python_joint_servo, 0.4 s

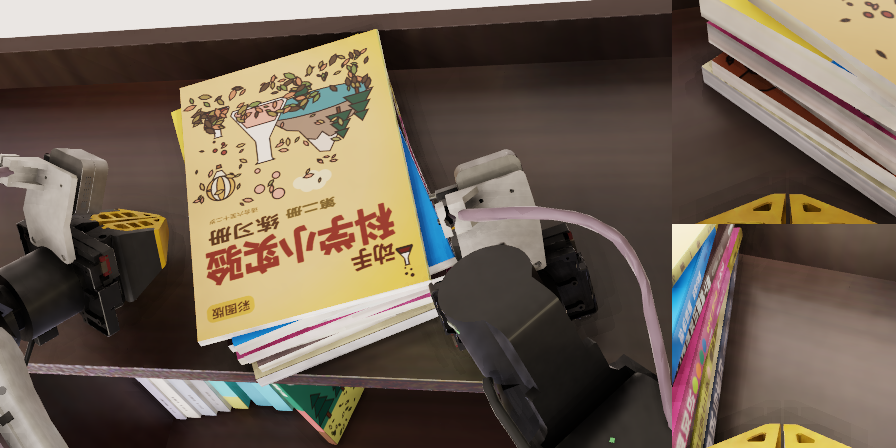R joints 48 112 104 -12 25 9, 435 170 417, 88 37 -29, 38 -92 -2, 0. L joints 44 125 141 -79 61 51, 430 439 420, 77 -47 -43, -45 -88 15, 0. Camera 3 -4 1115, 50 33 -80, 17 -94 -29
right.servo_j([0.846, 1.946, 1.821, -0.203, 0.442, 0.155])
right.gripper.move(0.000)
left.servo_j([0.773, 2.177, 2.462, -1.387, 1.071, 0.883])
left.gripper.move(0.000)

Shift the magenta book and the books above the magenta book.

right.servo_j([0.970, 2.039, 1.951, -0.293, 0.664, 0.280])
